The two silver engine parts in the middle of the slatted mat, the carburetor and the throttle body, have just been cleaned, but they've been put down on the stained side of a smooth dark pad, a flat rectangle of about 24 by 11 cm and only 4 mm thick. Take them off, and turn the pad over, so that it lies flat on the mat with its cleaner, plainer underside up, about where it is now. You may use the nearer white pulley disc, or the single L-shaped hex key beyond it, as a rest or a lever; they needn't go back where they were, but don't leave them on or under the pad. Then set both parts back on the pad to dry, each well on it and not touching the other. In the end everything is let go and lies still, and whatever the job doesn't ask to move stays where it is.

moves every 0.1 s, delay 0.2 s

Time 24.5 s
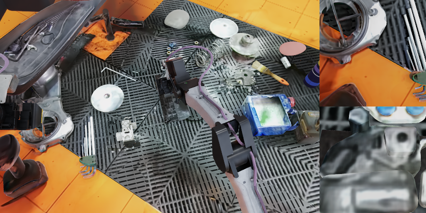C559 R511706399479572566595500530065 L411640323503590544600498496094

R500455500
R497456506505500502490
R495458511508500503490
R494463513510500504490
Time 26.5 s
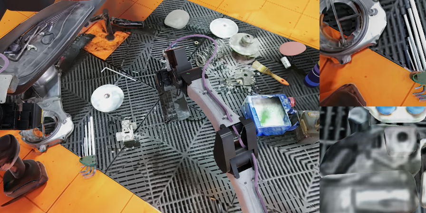C559 R511693398479573565595500531065 L411640323503590544600498496094

R501509498
R501509498
R501509498
R501508498
R501506499
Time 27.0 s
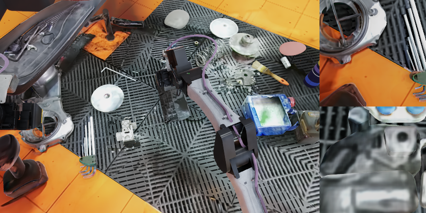C559 R511693398479573565595500531065 L411640323503590544600498496094

R500505499
R500503500
R500503500
R500503500
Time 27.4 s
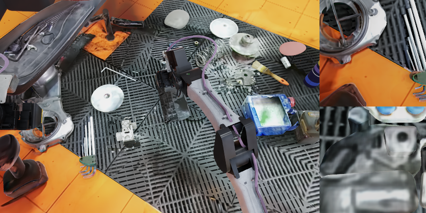C559 R511694398479573565595500531065 L411640323503590544600498496094

R500503500
R500503500
R500503500
R500502500
R500503500
R500502500
R500502500
R507502487500502499490
R514501473500503499490
R520497462500504500490
R521476464504505502490
R519457474511506504490
R518455475512507504490
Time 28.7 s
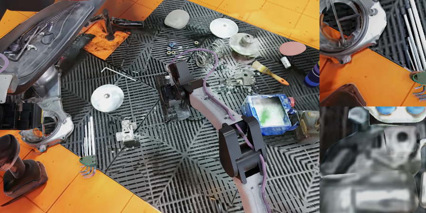C559 R517705386483581556595499530065 L411640323503590544600498496094

R519462474511507503490
R521473471508507502490
R523480468506507501490
R523484466505507501490
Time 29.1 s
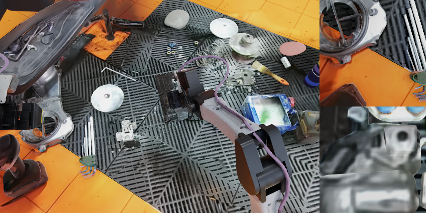C559 R523697374483577561596500526065 L411640323503590544600498496094

R523483466506507501490
R523481467506508501490
R524482468506508501490
R524483469506508501490
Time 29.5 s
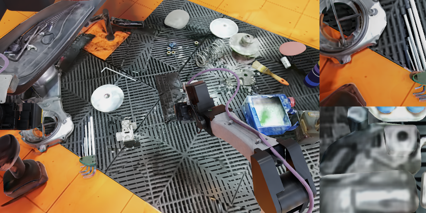C559 R530696361486577562598500522065 L411640323503590544600498496094

R525487467506507501490
R527491466505507501490
R529494466504507500490
R530495468503508500490
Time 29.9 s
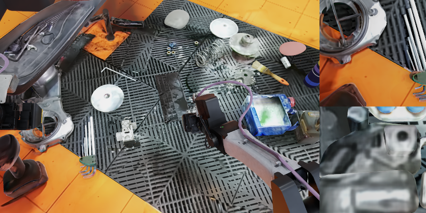C559 R536693349488576564598500518065 L411640323503590544600498496094

R531496469503508500490
R532498469503508500490
R533500468503508499490
R534502468502508499490
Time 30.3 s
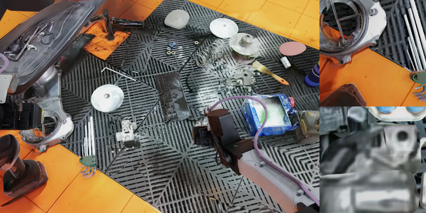C559 R544692337490575565599501514065 L411640323503590544600498496094

R535504469502508499490
R536505469501507499490
R537509470500506498490
R537512470499505498490
